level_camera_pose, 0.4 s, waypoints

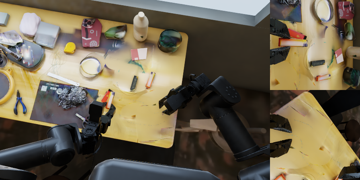R 131 887 83, -40 87 -28, -58 -1 81, 19. L -125 882 101, 17 77 61, 97 0 -26, 22. Camera 928, 0 98 19, 100 0 0
R533722271460587472442499581019 L469721275517577561597500474022

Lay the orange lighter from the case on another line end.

R533722271460587472442499581018 L466722256535579551582500443000
